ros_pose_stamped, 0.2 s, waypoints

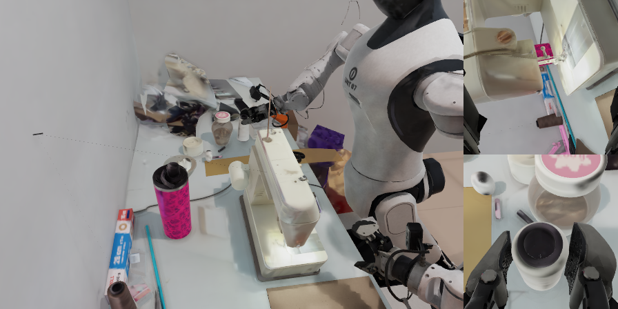R 380 -373 138, 93 -6 -37, -7 -100 0, 47. L 201 330 156, 45 -85 -27, -13 24 -96, 110. Camera 585 813 819, -11 -80 -58, -99 13 0
right_pose: {position: {x: 0.3801, y: -0.3727, z: 0.1375}, orientation: {x: 0.828, y: -0.029, z: 0.559, w: 0.019}}
right_gripper: {position: 0.0465}
left_pose: {position: {x: 0.2011, y: 0.3300, z: 0.1560}, orientation: {x: -0.192, y: 0.774, z: -0.586, w: 0.143}}
left_gripper: {position: 0.1098}

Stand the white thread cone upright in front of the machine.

right_pose: {position: {x: 0.3746, y: -0.3683, z: 0.1565}, orientation: {x: 0.829, y: -0.027, z: 0.559, w: 0.018}}
right_gripper: {position: 0.0248}
left_pose: {position: {x: 0.2012, y: 0.3300, z: 0.1561}, orientation: {x: -0.192, y: 0.774, z: -0.586, w: 0.143}}
left_gripper: {position: 0.1103}
